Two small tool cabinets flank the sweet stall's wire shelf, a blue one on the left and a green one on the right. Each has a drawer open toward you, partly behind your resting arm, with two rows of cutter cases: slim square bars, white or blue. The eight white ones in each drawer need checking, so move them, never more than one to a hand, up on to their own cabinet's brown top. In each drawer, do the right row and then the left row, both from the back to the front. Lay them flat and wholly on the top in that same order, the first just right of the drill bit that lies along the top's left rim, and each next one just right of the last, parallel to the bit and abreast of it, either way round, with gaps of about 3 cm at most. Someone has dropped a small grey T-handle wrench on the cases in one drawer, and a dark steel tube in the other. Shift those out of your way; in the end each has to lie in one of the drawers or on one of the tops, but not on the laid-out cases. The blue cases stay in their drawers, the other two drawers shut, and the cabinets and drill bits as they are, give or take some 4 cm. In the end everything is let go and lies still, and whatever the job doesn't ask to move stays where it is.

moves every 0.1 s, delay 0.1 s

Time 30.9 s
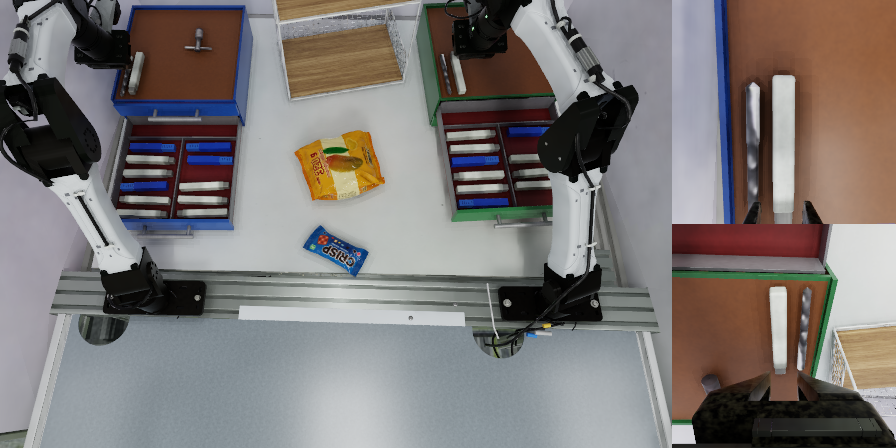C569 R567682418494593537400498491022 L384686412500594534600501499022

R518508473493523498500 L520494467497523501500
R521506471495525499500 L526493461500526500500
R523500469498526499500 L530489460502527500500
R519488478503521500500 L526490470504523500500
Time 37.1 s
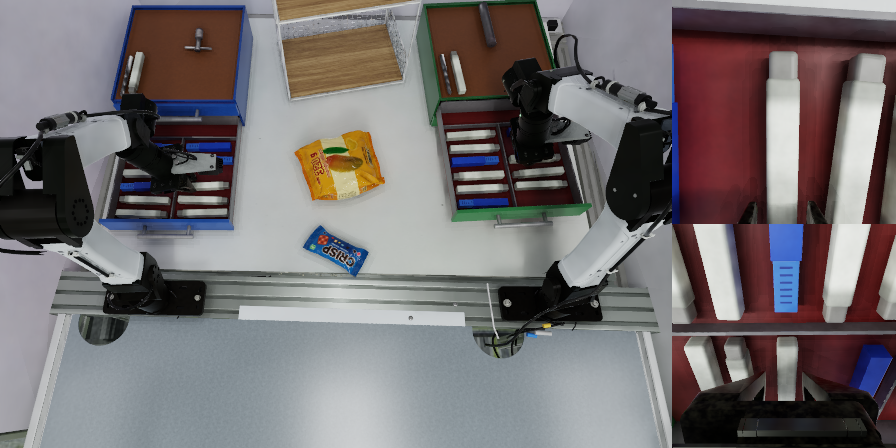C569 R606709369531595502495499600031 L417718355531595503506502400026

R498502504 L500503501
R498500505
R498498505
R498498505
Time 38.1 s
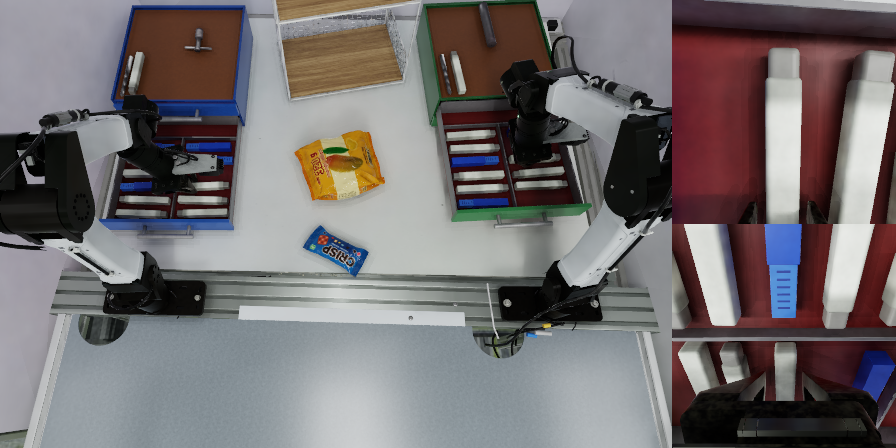C569 R606710369531595502495500600031 L417720356531595503506501400026

R500498502
R499498501
R499498501
R499498502
R500499501
R500498501
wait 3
R500499501501500500476 L500500500500500500480
R500499501501500500476 L500500500500500500480
R500491501501500500485 L500492500500500500487
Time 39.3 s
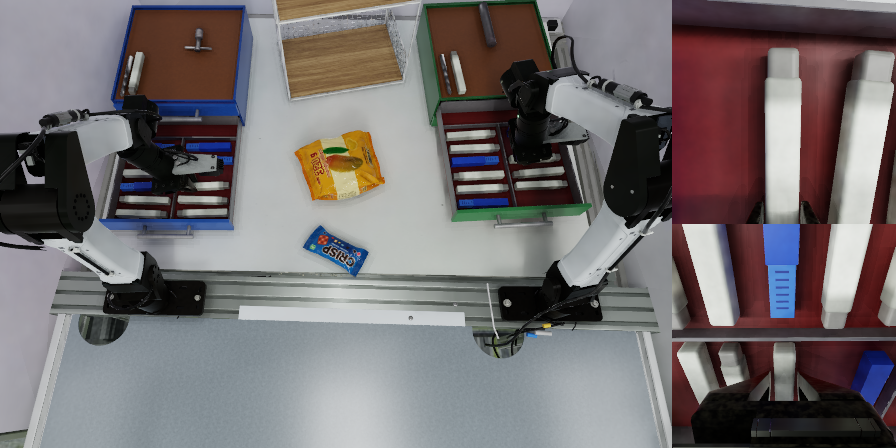C569 R606710369531595502495500600019 L417720356531595503506501400017

R500484500501500500493 L500485500499500500493
R499466501500498500493 L500467501499498500493
R499451499500496500493 L499450503500497500493
R497441501499489500490 L496434512502490500490
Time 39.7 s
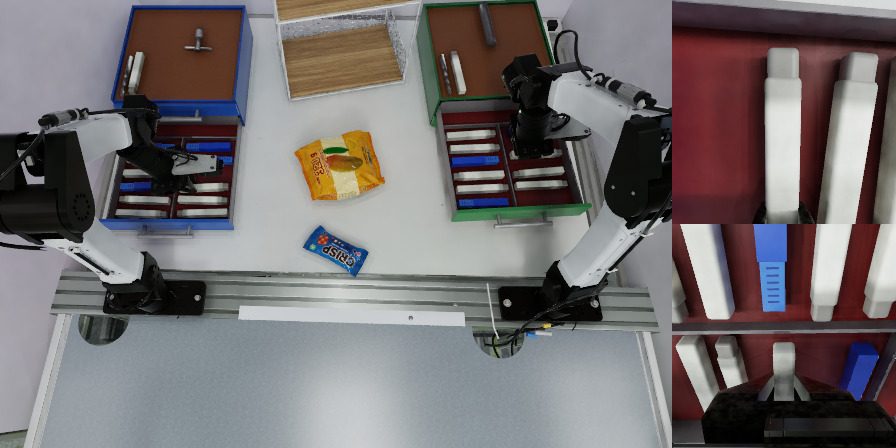C569 R605706371530595504495498600015 L417718355531595500506498400015

R495439501498482499490 L493428515503483500490
R492454502495477498490 L490435516500479500490
R490469503493475497490 L489443515498478500490
R488482503493476497490 L489451514497479499490
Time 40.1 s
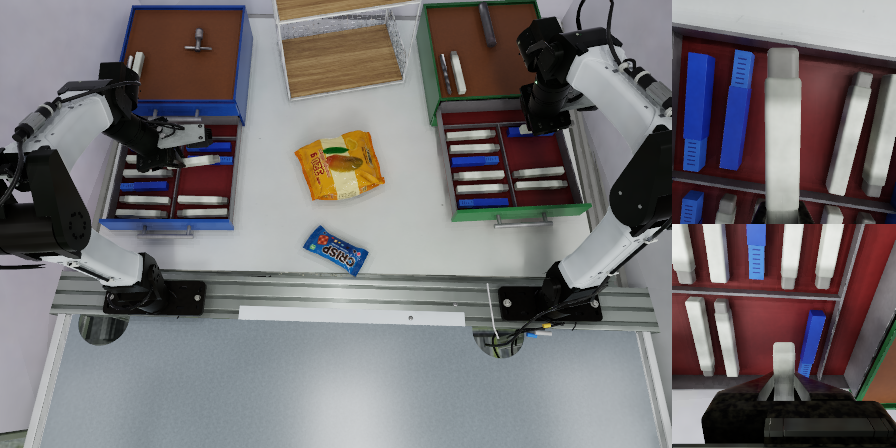C569 R604688376528595512484492598015 L416699361530595509518504402015

R486492509493475497490 L487457519497478500490
R484500517494473497490 L484462523496476500490
R486506514494477497490 L487474519496480500490
R484509518494476497490 L485485522497479500490
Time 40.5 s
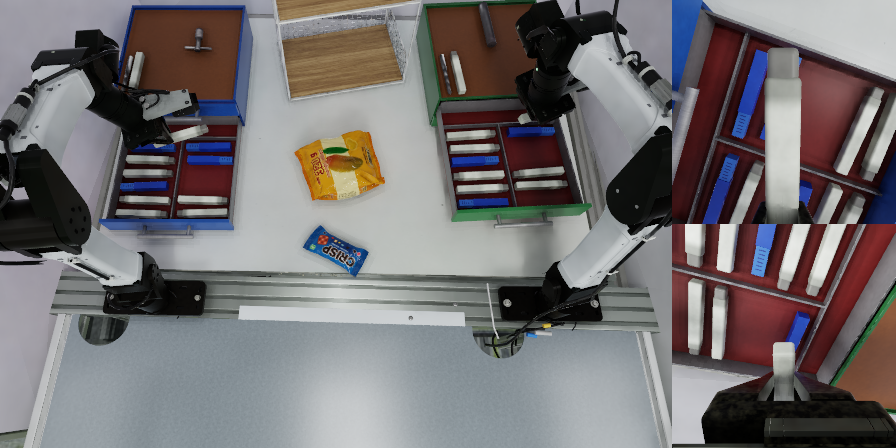C569 R601682379527595516467494594015 L413688367529595514533503406015

R481508522496474498490 L483492524498477500490
R477506530498471499490 L480492532499474501490
R475506532498469499490 L478491540501472501490
R474507532498468500490 L477490543502471501490
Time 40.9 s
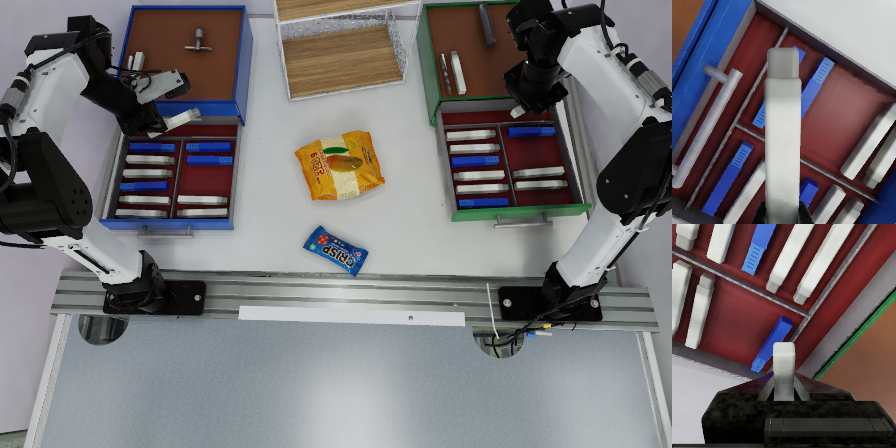C569 R597683385526595519445498584015 L409686374527595514553498415015

R473507533498467500490 L477490544503471502490
R473507533498467500490 L476490545503470502490
R472507534499467500490 L476490546504470502490
R471507534499466500490 L475489546504470502490
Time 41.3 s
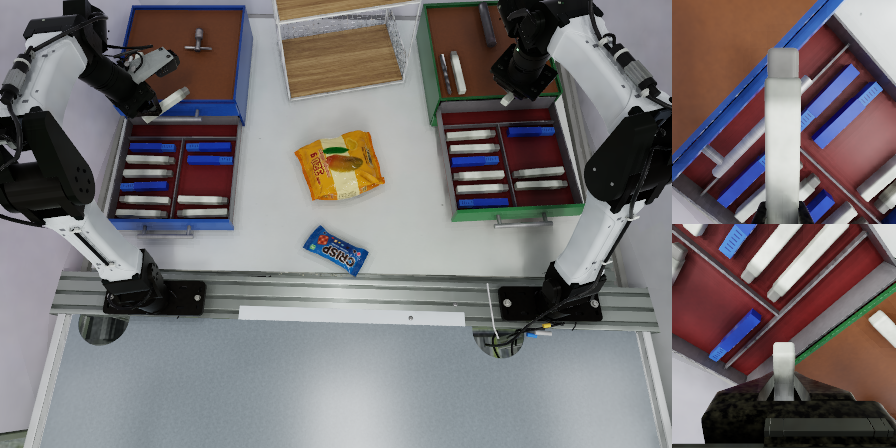C569 R591683395520595524426499567015 L405687385523596519572496431015

R471507533499466500490 L474489546505470502490
R470507533499466500490 L474489547505470502490
R470507533499466500490 L474489546505470502490
R471509531499466500490 L475490544504470502490
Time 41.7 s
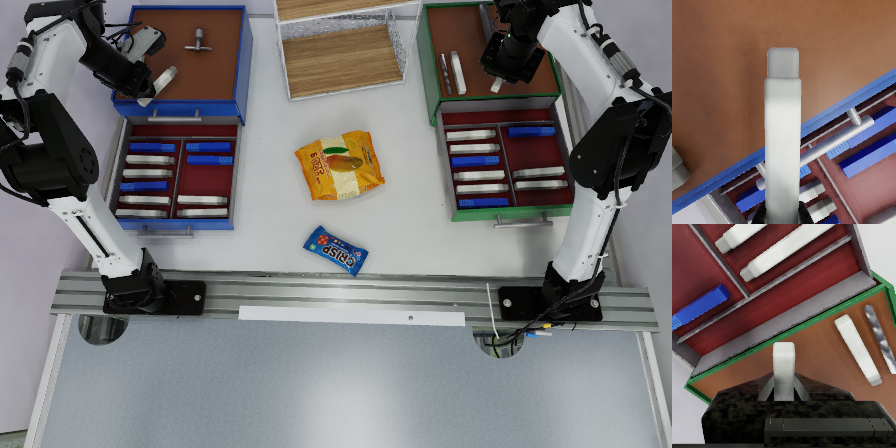C569 R586683403515595528412499547015 L400687394518596523586496448015

R472511528498466500490 L476491542504470502490
R476520520497466500490 L479499534504470502490
R480526515497468500490 L482506526504471502490
R485526509498474500490 L486505518504477503490
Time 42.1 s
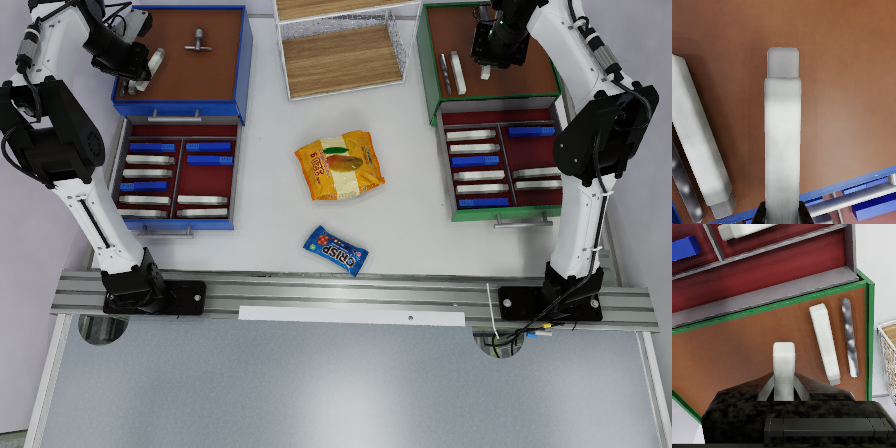C569 R579684413506595532402500518015 L395689406510596526597497474015

R489526508499480500490 L489506516505482503490
R491529506499485501490 L492508513504486503490
R493528506499487501490 L493510511504488503490
R494525506500489501490 L494508511504490503490
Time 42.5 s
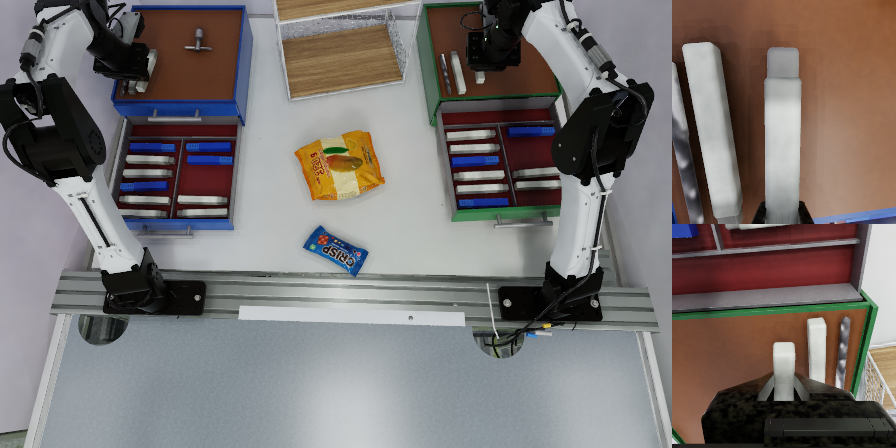C569 R577689413501595530400501501015 L393692408505596527600498490015

R494521506501490502490 L496506511504492503490
R495519506501492502490 L497503512505494503490
R496517505501494502490 L497503511505496503490
R497514505501496502490 L497504510504497503490
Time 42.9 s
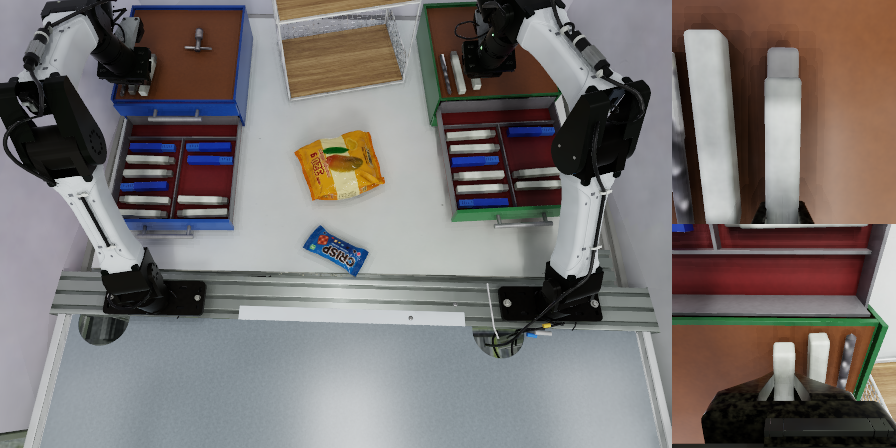C569 R576693414500595530400502494015 L393695408503596527600498496015

R498514505501497502490 L497503510504497503490
R498512504501497502490 L497500510505498503490
R498510504501497502490 L498499509504498502490
R498509503500497502490 L498499507503498502490
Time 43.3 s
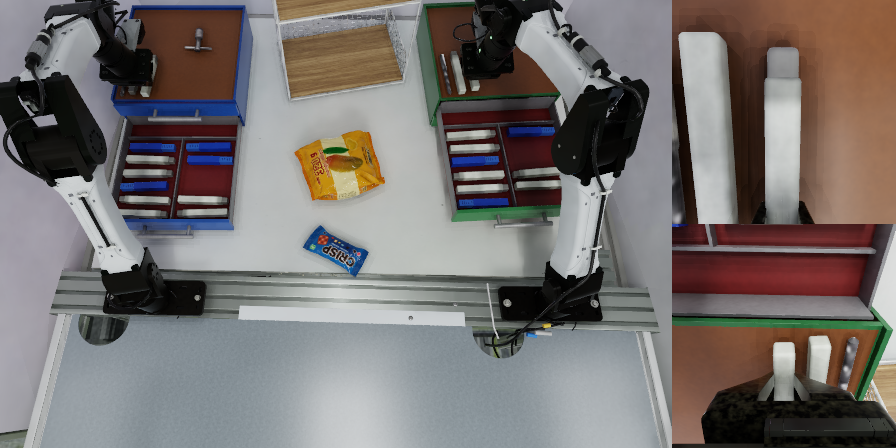C569 R576695414500595530400502493015 L392697409503596529600498497015

R498507503500497502490 L498498505502498502490
R498507503500498502490 L498498505502498502490
R499507502 L498498505502498503490
R499507502 L498498505502498502490
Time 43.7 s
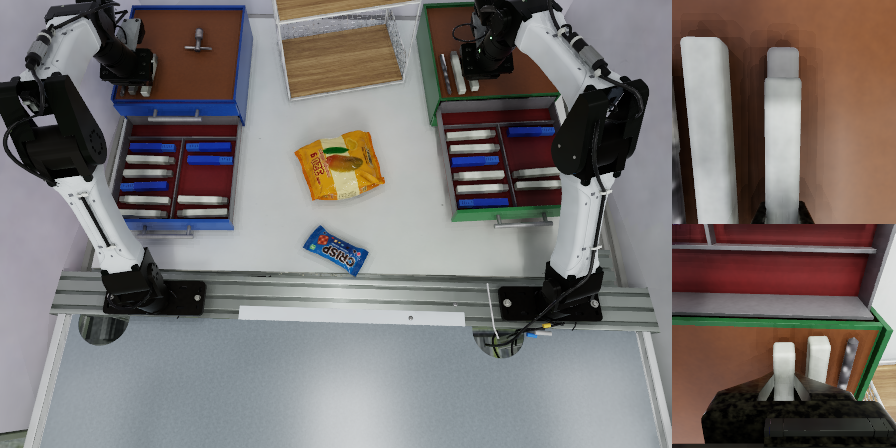C569 R575695414499595531400501492015 L392697409503596529600498498015

R500507501 L498498505502499502490
R500504501 L499498504
R499503501 L499499503
R499502500 L499499502
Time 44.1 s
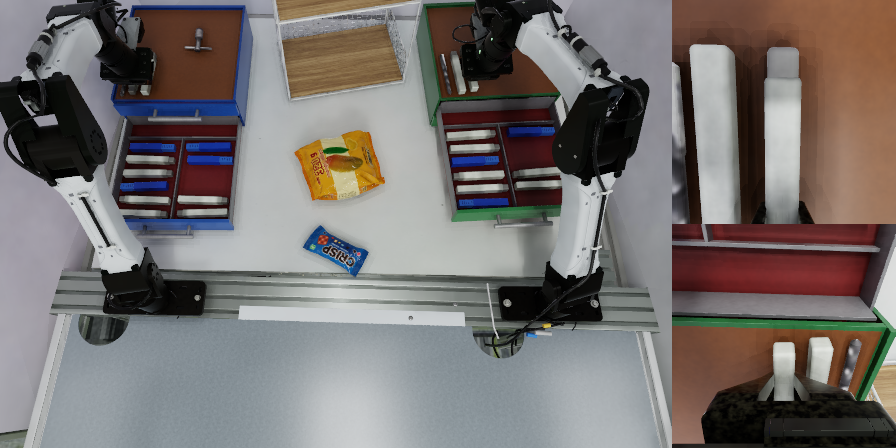C569 R575696415497595531400500491015 L392697410501595530600500499015

R500502499
R500503499
R500503499
R500503499
R500502499
R500502499
R500502499
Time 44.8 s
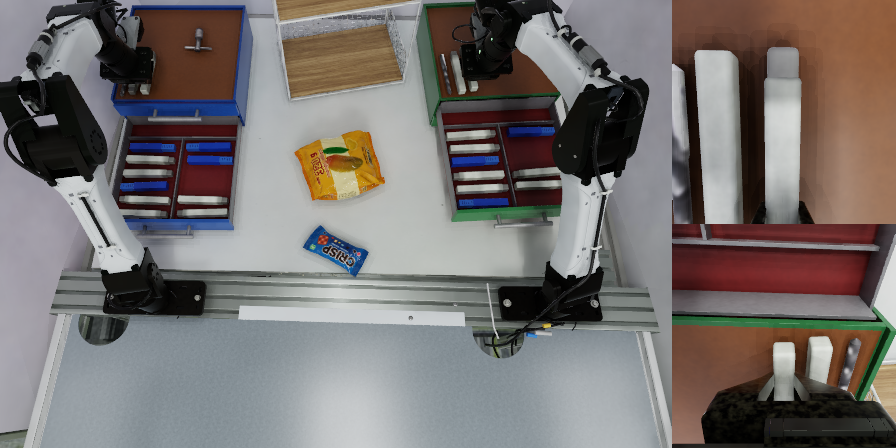C569 R575697415497595531400500491015 L392697411500595531600500499015

hold
hold
hold
hold
R500500499500500500514 L500500500500500500514
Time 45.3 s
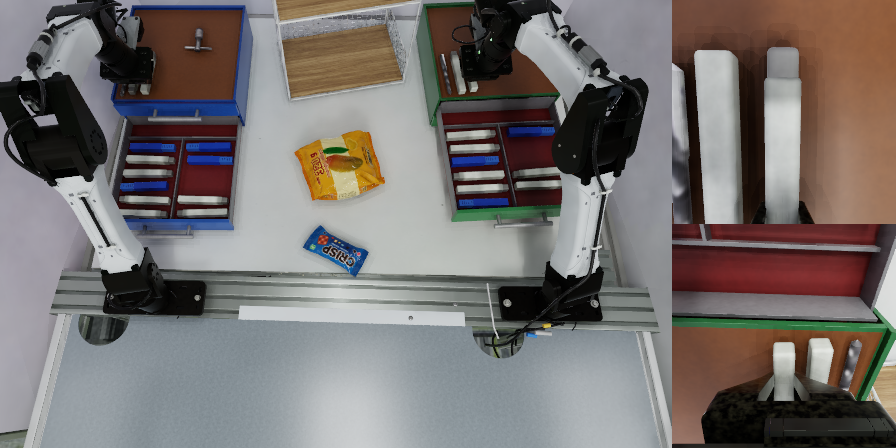C569 R575697415497595531400500491015 L392697411500595531600500499015

R500500499500500500507 L500500500500500500507
R500500500500500500506 L500500500500500500506
hold
hold
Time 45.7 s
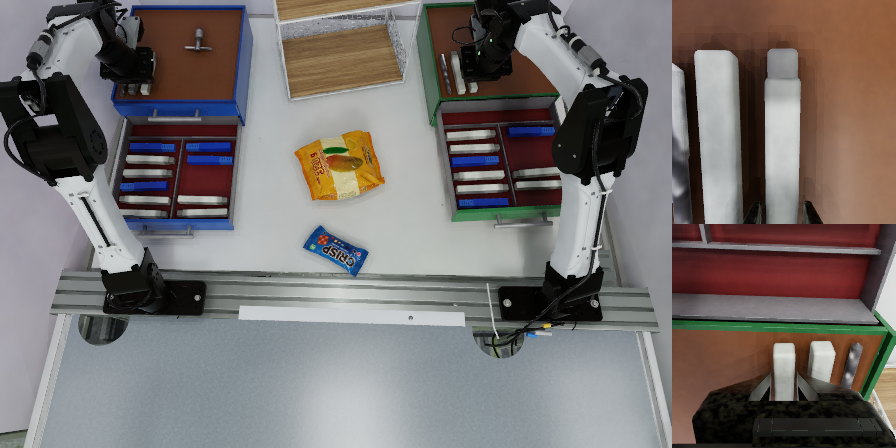C569 R575697415497595530400500491022 L392697411500595531600500499022

R499498501
hold
R499491500 L500492500
R500483500 L500485499
R500468500 L500469499
R500453500 L500455499
R502458496500505500500 L502459493499506500500
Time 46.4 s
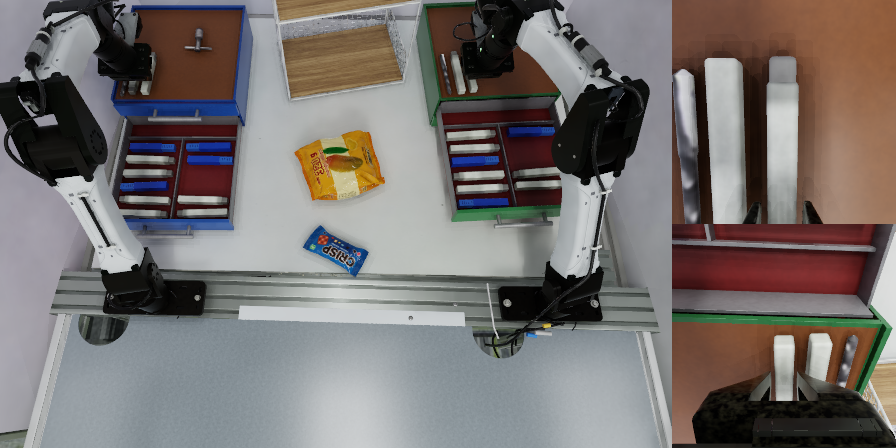C569 R575693415497595531400500491022 L392692412500595532600500499022

R505472488498511500500 L504472486497511500500
R510492476495518500500 L508492471494519501500
R515498471495525500500 L513496464495525501500
R520495465498529500500 L517494457498529500500
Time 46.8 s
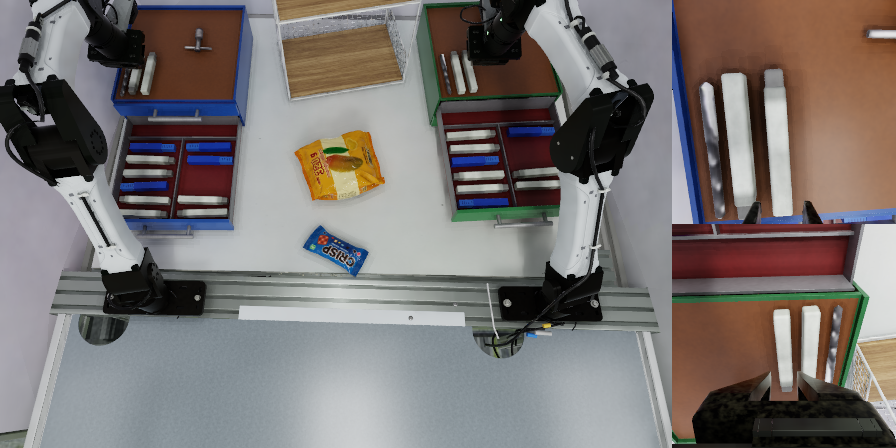C569 R576687414498595530400498499022 L393686410502595531599502490022

R522484463502531500500 L520486453501531500500
R523476463506532501500 L521479453505532500500
R522473467508532501500 L521478456506532500500
R522478468508533501500 L522483457506532500500
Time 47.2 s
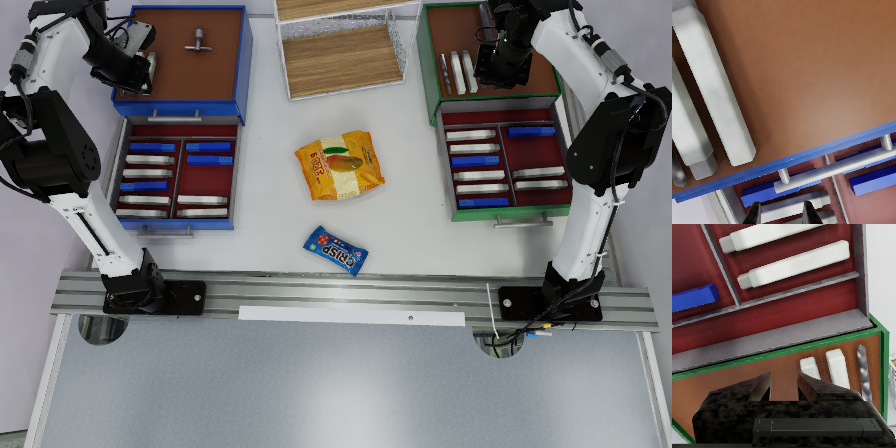C569 R582689402506597524403500525022 L397687396509596525593501464022

R523484468506533500500 L522487457505533499500
R524488466505533499500 L524491455504533499500
R525489465505533499500 L524491454504533499500
R526488464506533499500 L525494453503533499500
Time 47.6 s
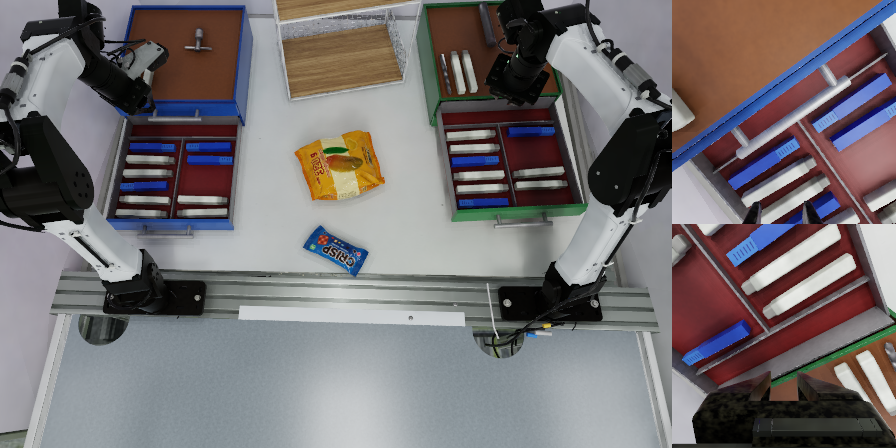C569 R588687391512597523414498551022 L402686383515596523579502439022

R527487463506533499500 L525497452503533499500
R526489466506532499500 L525507452502532498500
R525492467505531498500 L524516453501530498500
R523495473503526498500 L520516462501525498500
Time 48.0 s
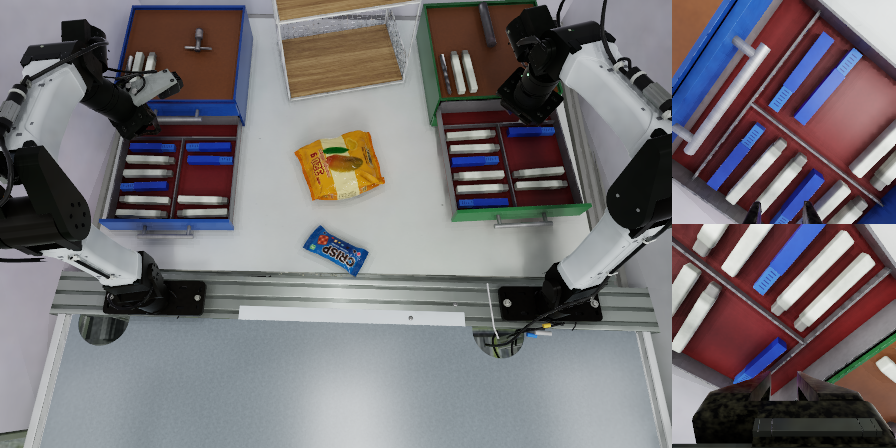C569 R593686380517596521431496573022 L407687371520596520559504420022

R523501473502524497500 L519519469502523498500
R523506473502523497500 L518521473504522497500
R524511471502523497500 L518525472504522497500
R523516473503524497500 L519527471504523497500
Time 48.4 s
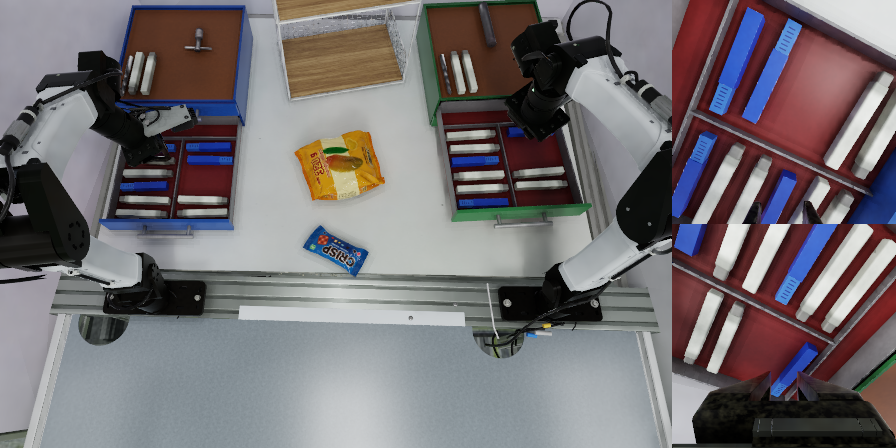C569 R598689372521596517447497585022 L410696360523596513541503409022

R522518478505523497500 L518525475504522497500
R520519481505522497500 L517523478504521497500
R516513487505517497500 L513516484504516497500
R514509492505517498500 L511513487504515497500
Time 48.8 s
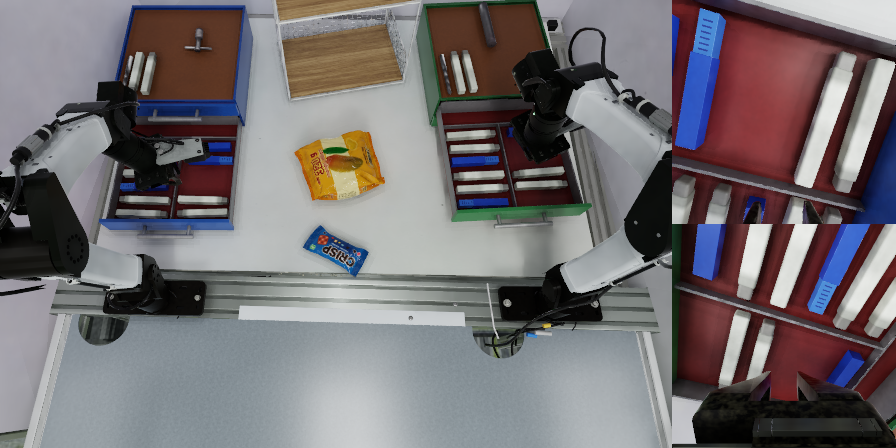C569 R602697364524596512464498593022 L414705352525596508524502403022

R513507494505516497500 L510511490504514496500
R513508493504515497500 L510511490503514496500
R512507493503513497500 L510509490502513496500
R511505494503512497500 L510508490501511496500
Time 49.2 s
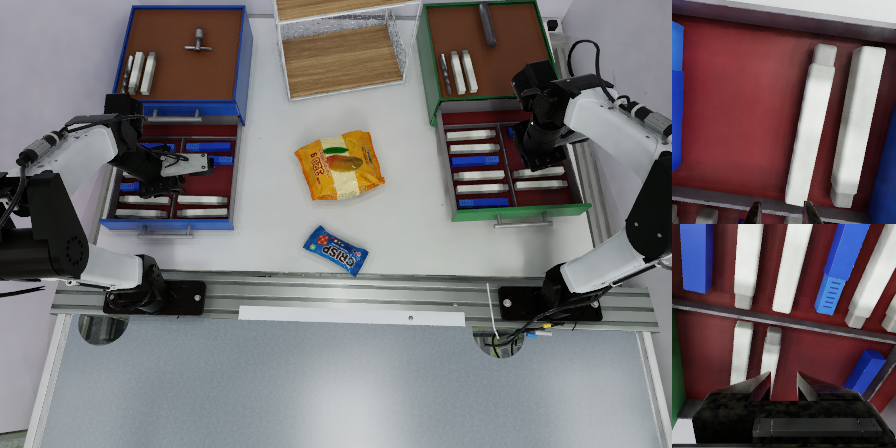C569 R603701362525596511475496597022 L415710350526596508512505401022

R511503495503511497500 L509507490500510496500
R510501495502509496500 L509506490499508496500
R510502494502508496500 L508507490499507496500
R510503494501508496500 L508509490498507496500
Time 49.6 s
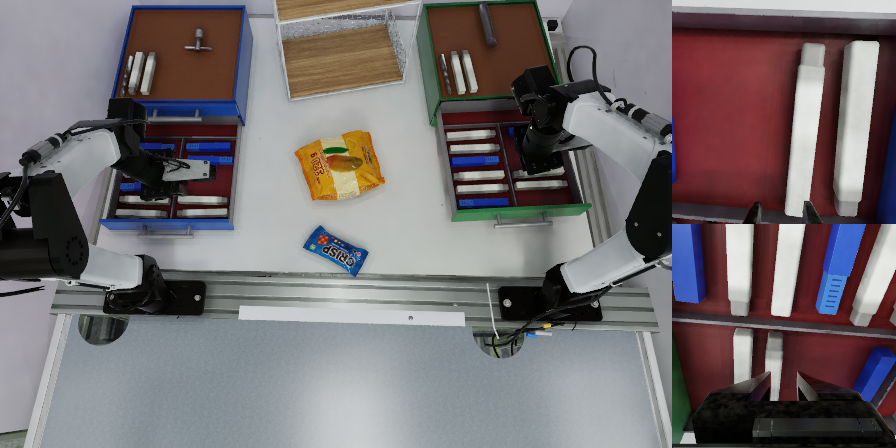C569 R604703362525596510483494598022 L415712350527596509504508400022

R511505493501508496500 L508510489497507496500
R510502495500506496500 L507507490497505496500
R510501496500505496500 L507504490497504496500
R510499496500504496500 L507502491498503496500
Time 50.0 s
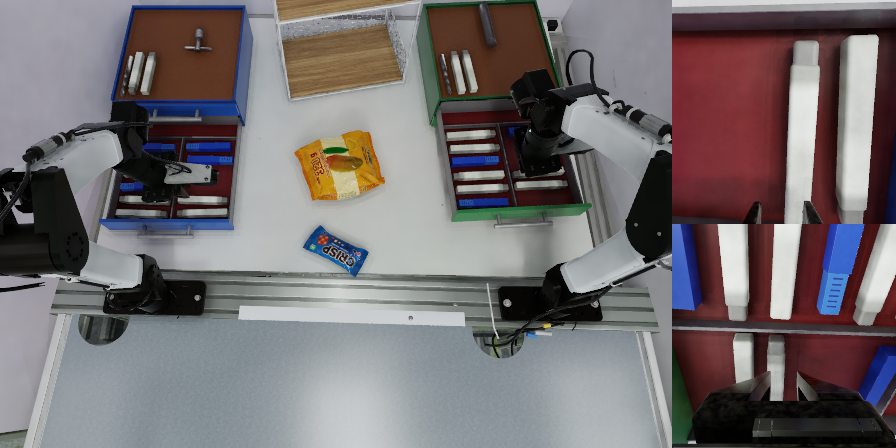C569 R604705361525596510487493599022 L416714350527596508500508400022

R509499496500503496500 L507502491497502496500
R509499495499503495500 L507502490497502496500
R509499495499503495500 L507501490497502496500
R508499494499502496500 L506501491497502497500
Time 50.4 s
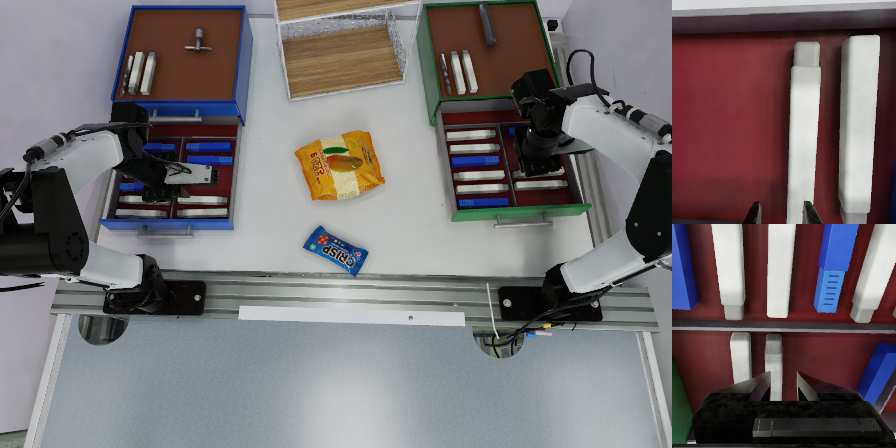C569 R604705362526596511488492599022 L416714350528596508499509400022

R506500495499501497500 L504500493497501498500
R504500496 L503500495
R502498498 L501500496
R501498499 L500500497
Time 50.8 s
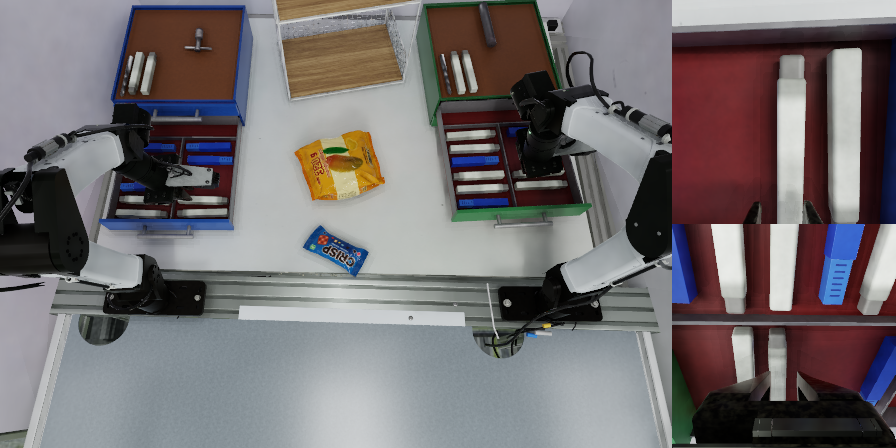C569 R606705361529595510490492599022 L417714348530595506498507400022

R500498499
R500498499
R499498500
hold
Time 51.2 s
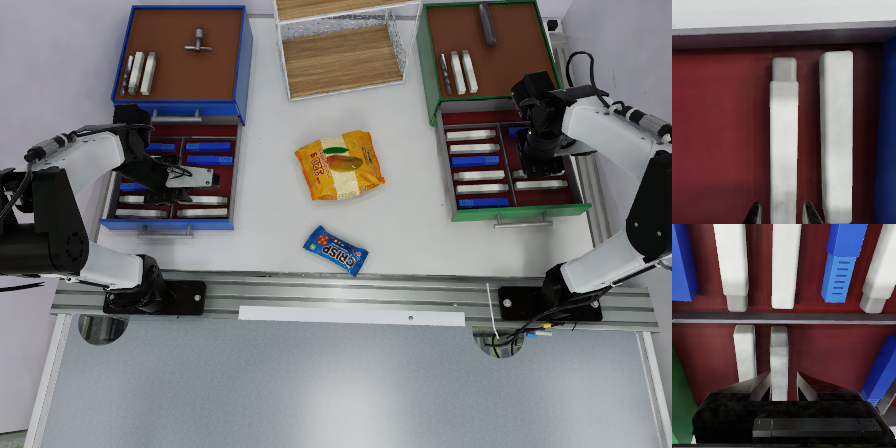C569 R606705361530595510490493599022 L418714347531595505498506400022

hold
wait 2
R499503501500500500505 L499503501500499500505
R499506502499500500505 L499506502498499500505
R499509501 L499509502
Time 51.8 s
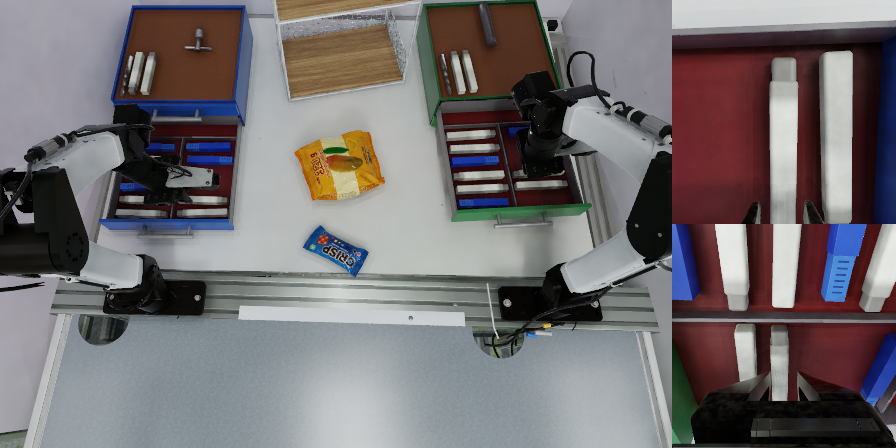C569 R606705361530595510490493599025 L418714347531595505498506400025

R500511501497500500500 L499511502497500500500
R500512501497500500500 L499508504
R500515500495500499500 L499507504499500500500
R499516500495500499500 L499508505
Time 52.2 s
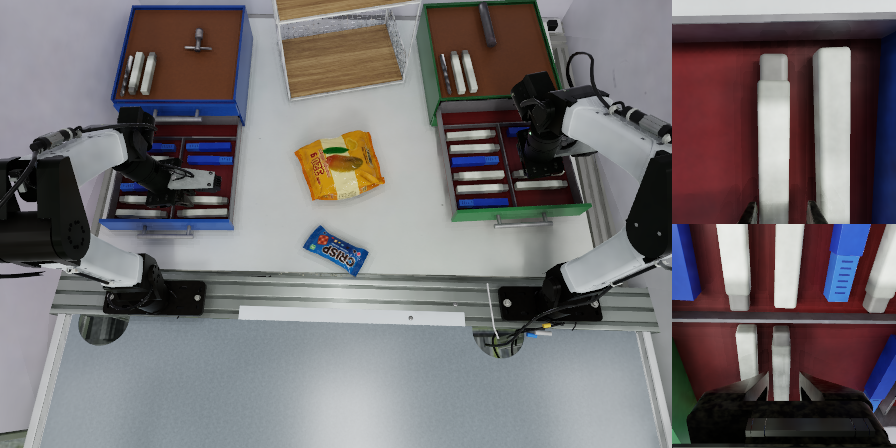C569 R607705360530595509490494599026 L418717346531595500498501400026

R499517500495500499500 L499508504499499500500
R499513501496500500500 L499506505
R499510502 L500503505
R498508502 L500501505
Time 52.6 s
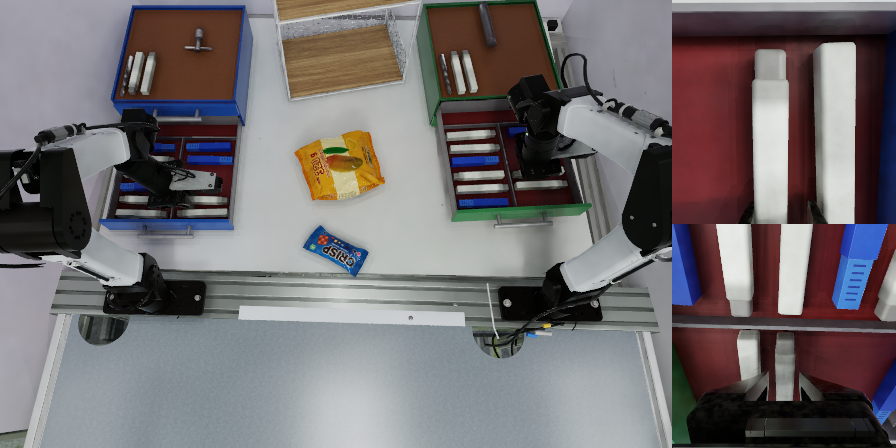C569 R607708360531595506490497599026 L418719346531595497498498400026

R498507502 L500500505
R498507503 L499500505
R498506502 L499500505
R498504503 L499500504
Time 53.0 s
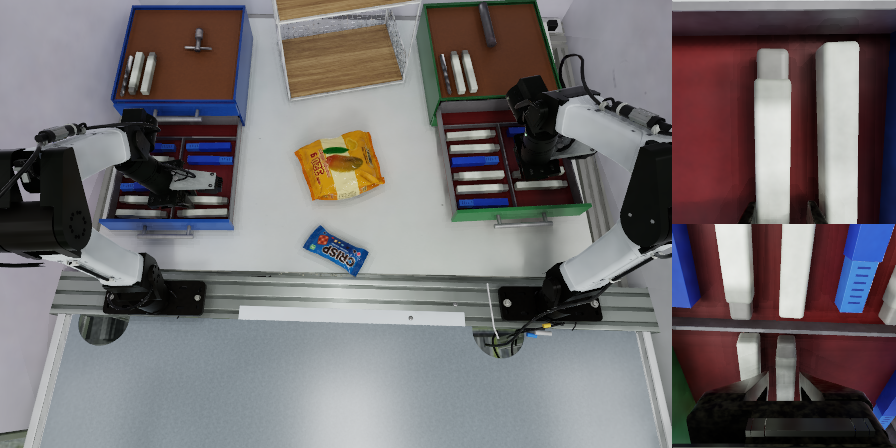C569 R607709360531595504490499599026 L418720346531595498498498400026

R499501503 L500500503
R499500502 L500500502
hold
hold
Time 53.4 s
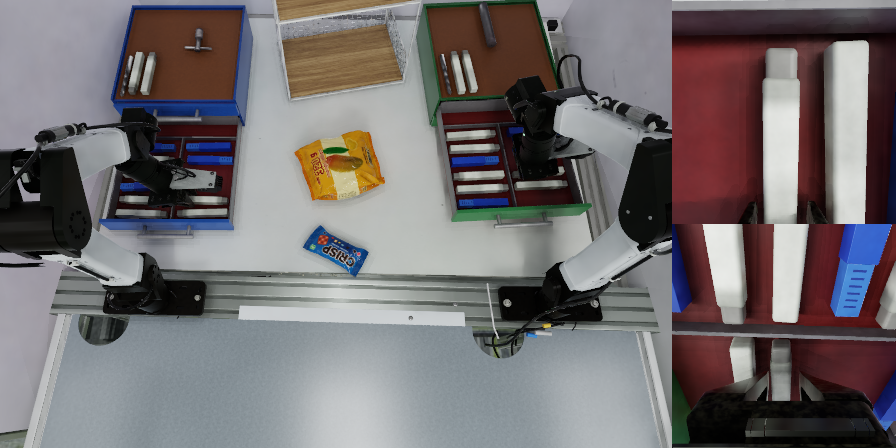C569 R607710361531595505490498599026 L418720347531595499498500400026

R499499500500500500481 L500500500500500500480
R499499500500500500481 L500500500500500500480
R499499500500500500487 L500500500500500500487
R499499500500500500493 L500500500500500500493
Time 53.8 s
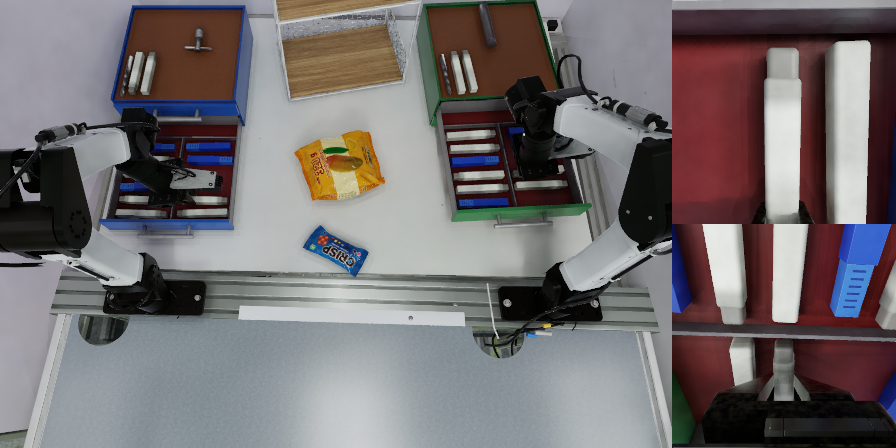C569 R607710361531595505490498599015 L418720347531595499498500400015

R499499500500500500493 L500500500500500500493
R499499500500500500493 L500500500500500500493
R499492500 L500492500
R499484500 L500485500
R499467501500498500490 L499467501500499500490
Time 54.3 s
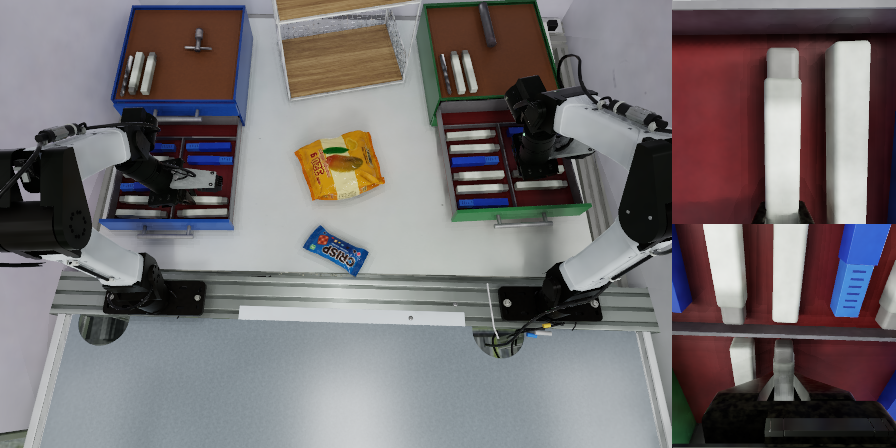C569 R607709361531595504490499599015 L418720347531595499498499400015

R499452501500496500490 L499450503501497500490
R497441505500488500490 L497436511502489500490
R495435508500480500490 L495432514501481500490
R493446510499476499490 L492441515498477500490
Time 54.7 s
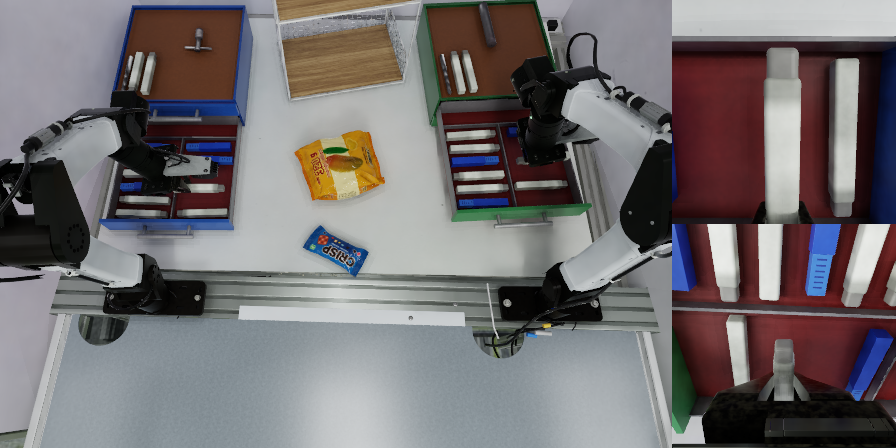C569 R606698364530595507487497599015 L417707351531595503502503400015

R493461511497476498490 L491450515496477499490
R491474511496476498490 L490456516495478499490
R492485507496481498490 L493470510495484499490
R489493514496479498490 L491476515495482499490
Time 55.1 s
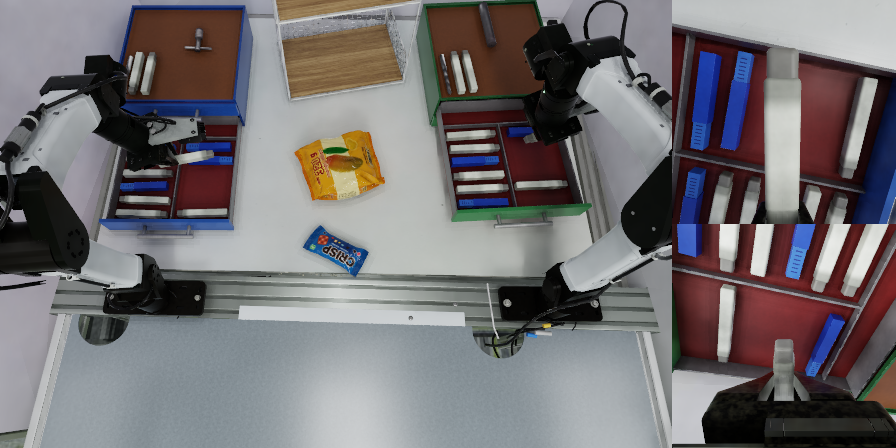C569 R604685370528595514470495595015 L415691359530595511522504403015

R486498520497477498490 L490479520496480500490
R486499522498477499490 L489479522497481500490
R483498529500474499490 L487483532499478501490
R481497534501472500490 L485490535499475501490
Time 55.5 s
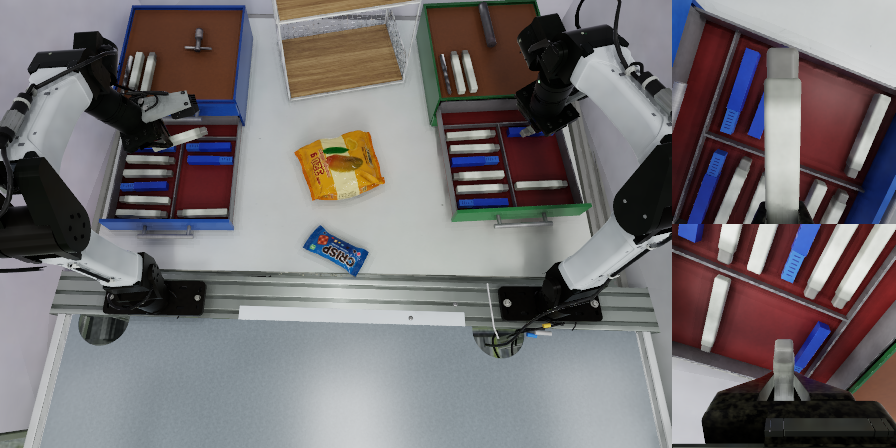C569 R602685374527595514454500589015 L414686365529595513538501407015

R484495530502477500490 L487496527499479501490
R482496534502475500490 L485497533500477501490
R482496535502473500490 L483495538502475502490
R484495529502477500490 L485492535503480502490
